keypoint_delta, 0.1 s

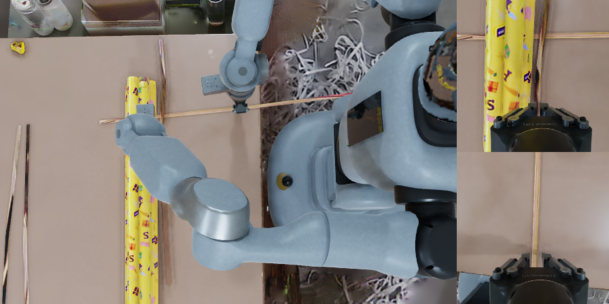R 26 1340 355, 0 100 0, -13 0 99, 21. L -179 1330 208, 0 100 0, 100 0 8, 6. Camera 1361, 0 99 17, 100 0 0

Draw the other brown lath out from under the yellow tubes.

R500505499500499505502499496 L500504500495501499506501500
